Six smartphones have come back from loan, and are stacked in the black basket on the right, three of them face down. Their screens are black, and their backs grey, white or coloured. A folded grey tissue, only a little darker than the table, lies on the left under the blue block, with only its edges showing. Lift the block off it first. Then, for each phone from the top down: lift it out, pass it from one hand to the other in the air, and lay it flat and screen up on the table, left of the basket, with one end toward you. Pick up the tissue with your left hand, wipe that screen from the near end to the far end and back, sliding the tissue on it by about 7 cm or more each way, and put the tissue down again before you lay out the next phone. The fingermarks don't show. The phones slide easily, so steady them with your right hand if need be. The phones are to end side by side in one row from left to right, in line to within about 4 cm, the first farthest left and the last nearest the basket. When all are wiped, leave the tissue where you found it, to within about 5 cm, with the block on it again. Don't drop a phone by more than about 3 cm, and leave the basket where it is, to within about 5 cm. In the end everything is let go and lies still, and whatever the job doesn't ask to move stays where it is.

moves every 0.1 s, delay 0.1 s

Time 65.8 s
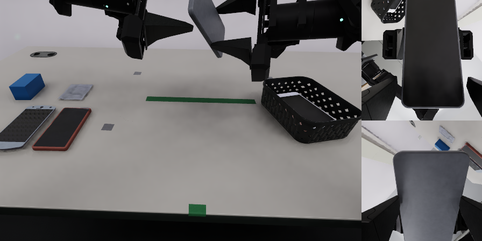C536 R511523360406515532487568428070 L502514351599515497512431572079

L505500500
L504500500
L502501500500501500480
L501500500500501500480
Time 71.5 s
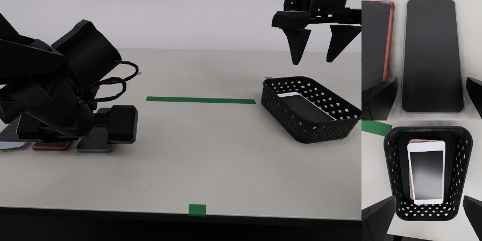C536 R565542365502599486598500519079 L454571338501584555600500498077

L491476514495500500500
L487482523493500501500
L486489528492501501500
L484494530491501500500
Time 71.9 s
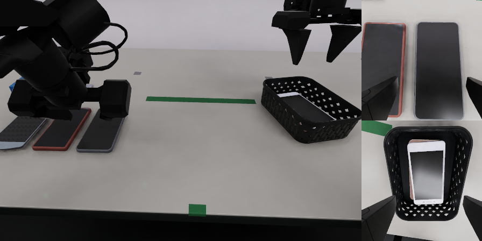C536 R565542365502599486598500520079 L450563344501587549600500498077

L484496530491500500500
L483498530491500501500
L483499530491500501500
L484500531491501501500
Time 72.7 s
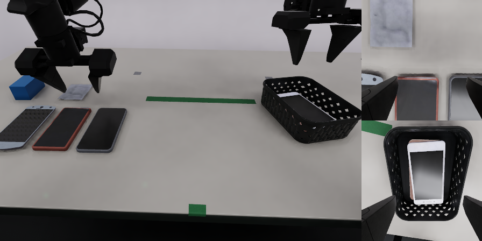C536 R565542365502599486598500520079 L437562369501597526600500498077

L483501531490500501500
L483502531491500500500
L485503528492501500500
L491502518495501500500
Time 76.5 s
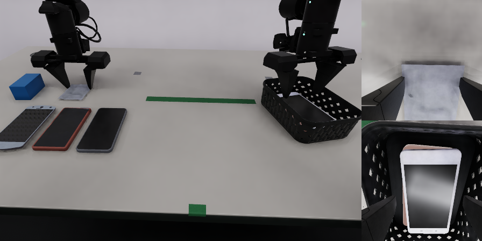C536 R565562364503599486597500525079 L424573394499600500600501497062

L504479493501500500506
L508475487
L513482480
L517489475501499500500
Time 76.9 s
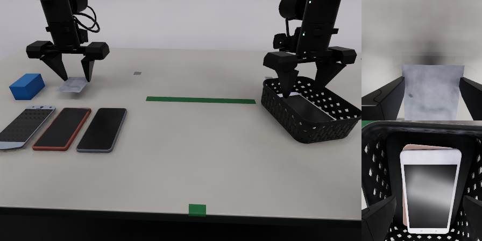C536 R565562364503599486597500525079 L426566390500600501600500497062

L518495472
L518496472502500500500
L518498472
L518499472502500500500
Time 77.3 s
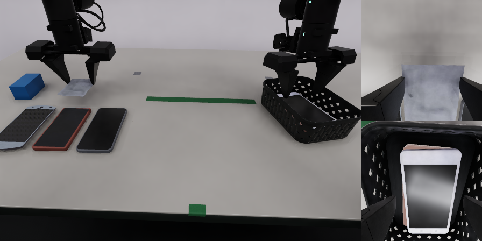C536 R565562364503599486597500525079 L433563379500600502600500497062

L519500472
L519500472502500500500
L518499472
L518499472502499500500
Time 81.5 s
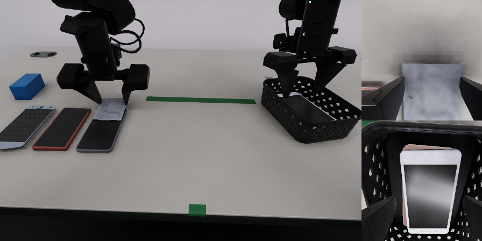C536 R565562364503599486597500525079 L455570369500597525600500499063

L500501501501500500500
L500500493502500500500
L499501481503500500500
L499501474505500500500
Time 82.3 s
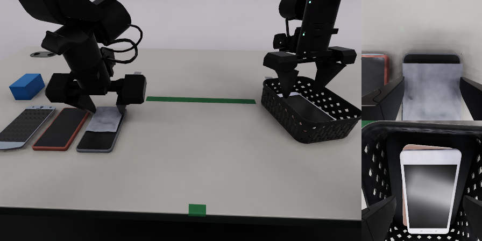C536 R565562364503599486597500525079 L455570357500593535600500498063

L500500472505500500500
L499500477504500500500
L500500485
L500500490502500500500
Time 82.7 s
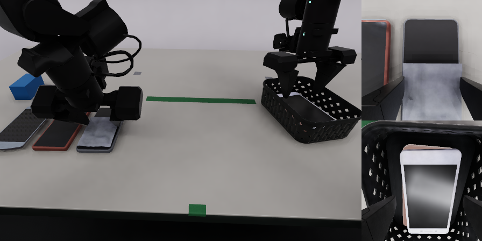C536 R565562364503599486597500525079 L455570346500591542600500498063

L499491497
L497482500
L496480506
L494484508
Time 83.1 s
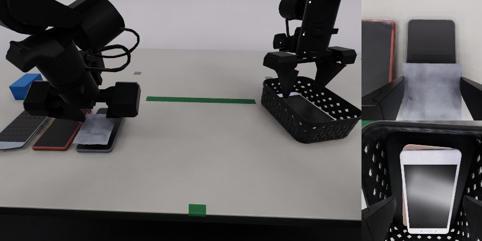C536 R565562364503599486597500525079 L454566345500590543600500499063

L496492505
L499497501
hold
hold
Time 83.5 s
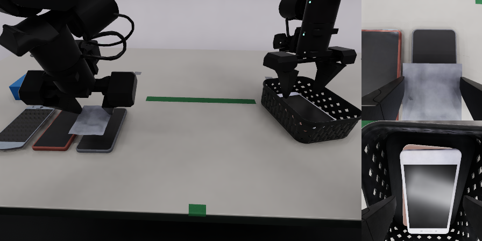C536 R565562364503599486597500525079 L453563347500590543600500498063

hold
L496501506
L492501513499500500500
L487499522498500500500
L484499527
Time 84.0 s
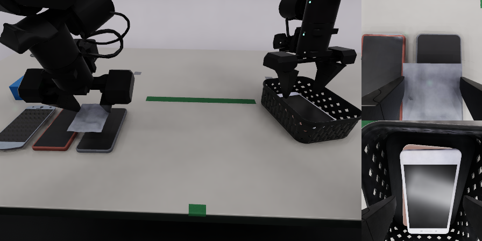C536 R565562364503599486597500525079 L450563350500591542600500499063

L483499530498500500500
L483500529498500501500
L483500529498500500500
L483500528498501500500
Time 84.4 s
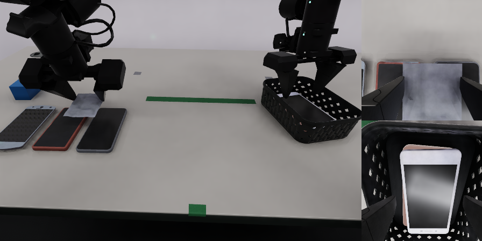C536 R565562364503599486597500525079 L444563362500592539600501499063

L482500529498501500500
L483500529498501501500
L482500529498500501500
L483500529498500500500
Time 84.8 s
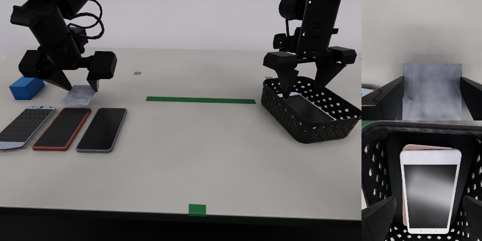C536 R565562364503599486597500525079 L436563373500593537600501498063

L483502529498501500500
L483503529498501500500
L483504528498500500500
L483506528498500500500
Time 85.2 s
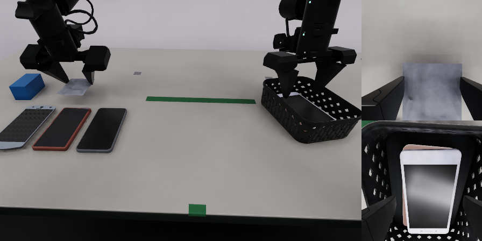C536 R565562364503599486597500525079 L430564384500594534600501498063

R500505500 L486511523
R501511500 L489513520498501500500
R501514500 L494515511
R501513500 L497515506
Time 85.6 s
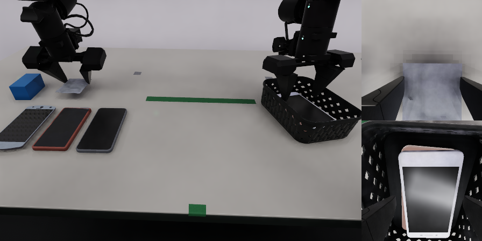C536 R565564364503599486597500525079 L424569393500595531600501498063

R500509500 L498512501
R501507500 L500508500
R500504500 L501504500500500501517
L500502500500500500517
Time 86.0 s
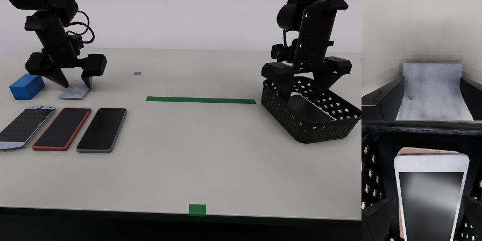C536 R566568364503599486597500525079 L424573394500595531600501498065

R500500500500500500480 L501501500500500500512
R500501500499500500480
R500500500499500500487 L500493500
R500500500500500500490 L500484500
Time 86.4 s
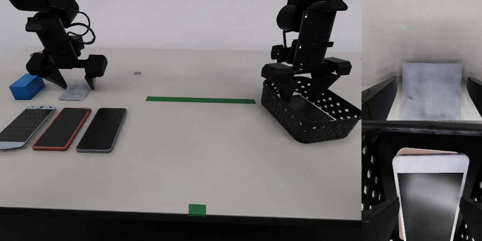C536 R566568364503599486597500525070 L424573394500595531600501497078

R500492499500500500490 L508476495501503499500
R500484500500500500490 L515473491502506499500
R500473500 L522476485502509499500
R500467500 L525478484502510499500
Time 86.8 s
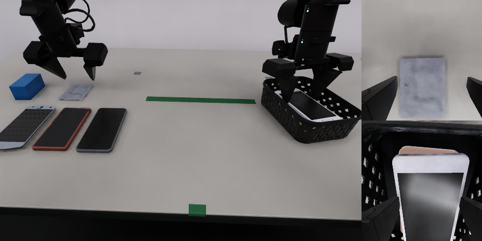C536 R566564364503599486597500525070 L428564391502595532600500493078

R496465500500502500490 L525480483502511499500
R494465499500504500490 L525481483502511499500
R484473498500511501490 L527482483502511499500
R474479497500517501490 L528482482502511498500
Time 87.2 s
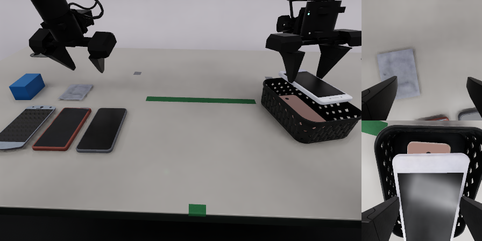C536 R564551364503599486598500521070 L438556385509593534598499478078

R470486496500521501490 L528483482502511498500
R470490497500521501490 L528484482502511499500
R471493497500520501490 L528484482503511499500
R470494496499520501490 L528484482503512499500
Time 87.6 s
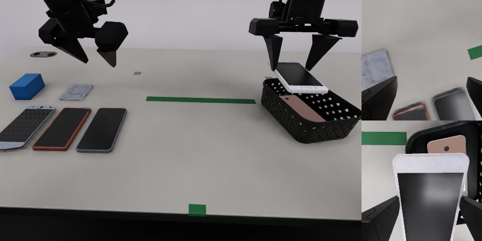C536 R552546363499599486600500494070 L449549378516592535593498463078

R470495496499520500490 L528486482502512499500
R470495496499521500490 L529487481502511498500
R470495497500521501490 L529487481502511498500
R470495497500520501490 L529488481502512499500
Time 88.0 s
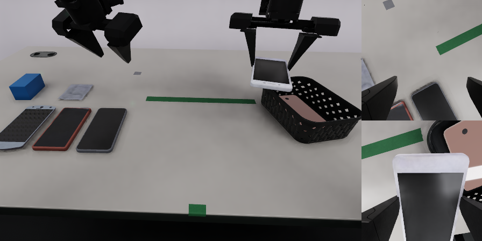C536 R541544362495599486594500466070 L461543371524591535586497449078

R470496497500520501490 L529488482503512499500
R471495497500521501490 L530489481503512498500
R470495497500521501490 L530490480503512498500
R470495497500520501490 L530490480503512499500
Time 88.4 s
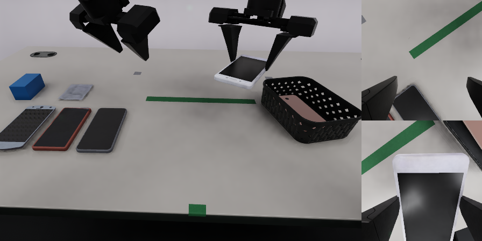C536 R529543361491599489581500441070 L473538364532589534576497436078

R471496497499520501490 L530491481503513499500
R472496497499519501490 L528492482502512499500
R482497498500513500490 L518495489501507499500
R486497498500509500490 L515496490501506499500
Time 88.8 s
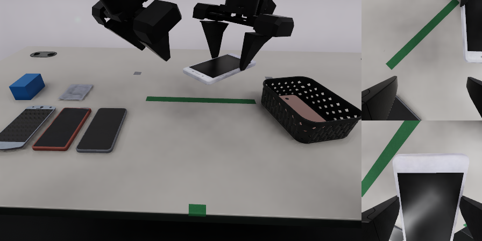C536 R518541360489599491562500422070 L484535357538587531565499424078

R487497500500508501490 L515496491502506499500
R488498499500509501490 L517496490502507499500
R491498499500507500490 L513496492502505499500
R495499499500503500490 L510497494501504500500
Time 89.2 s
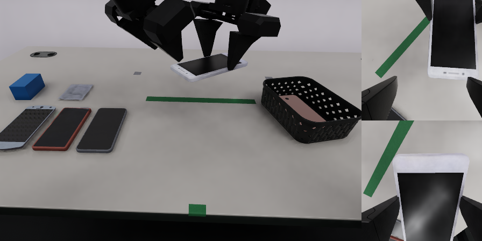C536 R513541360488599493553500415070 L490534353542586529558499419078

R498499500 L508499495501504500500
L507498496501503499500
L506499496
L505499497500502500500
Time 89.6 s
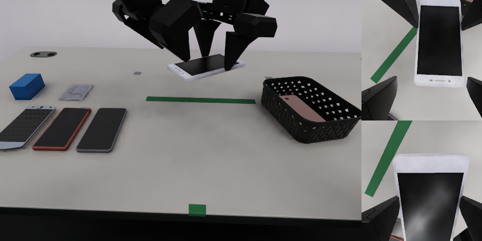C536 R512541359488599493551500414070 L493533351544585528554500416078

L506499497
L505500497501502500500
L504500498
L502500498
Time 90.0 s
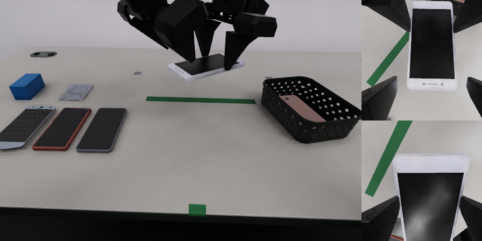C536 R512541359488599493552500414070 L495533350545585528553500415078

hold
hold
hold
L502504502
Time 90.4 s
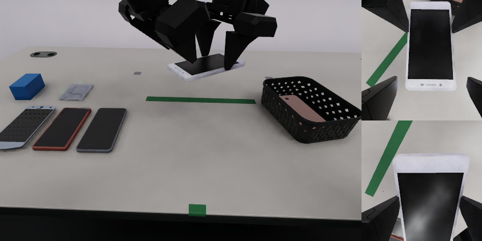C536 R512541359488599493552500414070 L496533350545585528552500415078

L504507503
L506511503
L505511503
L505509503
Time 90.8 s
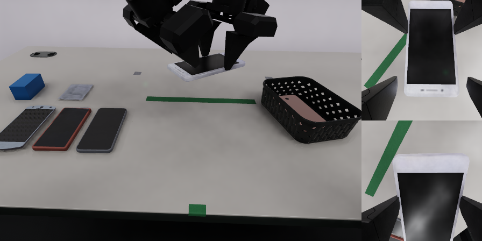C536 R512541360488599493552500414070 L497536351545585528552500415078

L503506502
L503505501
L502505502
L502506502
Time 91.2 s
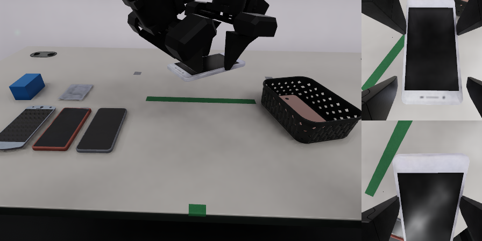C536 R512541359488599493552500414070 L499538351545585528552500415078

L502505502
L502505501
L502504501
L501502501500501500480
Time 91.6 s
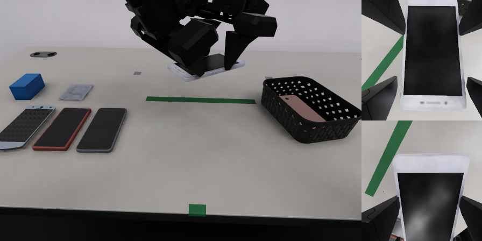C536 R512541359488599493552500414070 L500540352545585528552500415078

L500501500500501501480
L500500500500500500487
L501501500500500500489
L500500500500500500489
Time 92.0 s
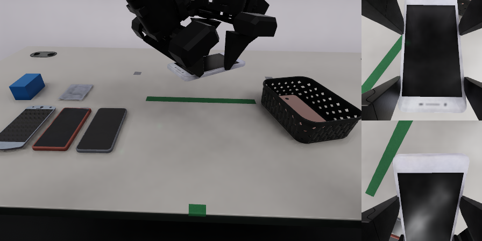C536 R512541360488599493551501414070 L500540352545585528552500414071

L500500500500500500489
hold
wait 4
R500500500500500500514
R500499501500501500510
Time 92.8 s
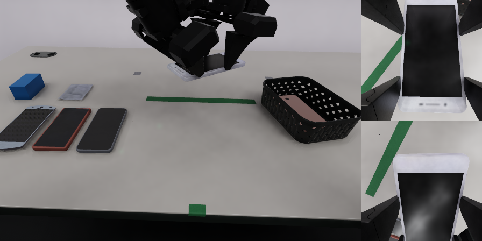C536 R512541360488599493551500414071 L500540352545585528552500415071

R500499500500500500508
hold
R502494501
R503487502
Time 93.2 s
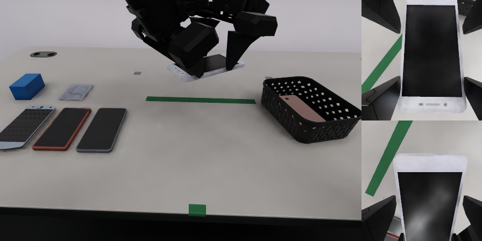C536 R512540360487599493552501414079 L500541352545585527552500415071

R512480504500496500500 L496505498500497500490
R519477505500491500500 L491511495500495500490
R527486505500486499500 L485516491499488499490
R529495504501482499500 L481518490500482499490
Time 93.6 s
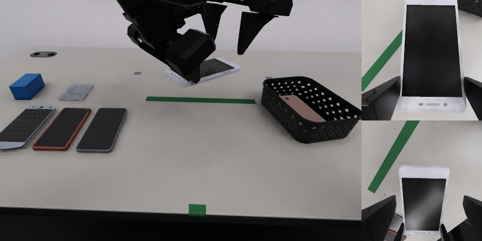C536 R518533361488599492559500419079 L497544350543585530556500417071

R530503504500480499500 L481517489500479500490
R529505503500480499500 L483514491500479500490
R529506503500480499500 L484512492500479499490
R529507502500481499500 L484513491500479499490
